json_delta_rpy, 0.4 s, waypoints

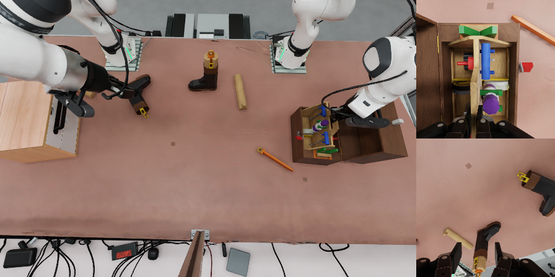R 490 -234 416, -33 32 -89, -60 -80 -6, 49. L 500 567 226, 0 0 -100, -8 -100 0, 9. Camera 836 32 936, -32 -1 -95, -2 100 0

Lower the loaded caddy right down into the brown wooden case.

{"right": {"position": {"x": -0.1, "y": 0.0, "z": 0.0}, "grip": 0.57}, "left": {"position": {"x": -2.0, "y": 0.0, "z": -18.4}, "rotation": {"roll": -0.1, "pitch": 0.1, "yaw": -0.1}, "grip": 0.00}}
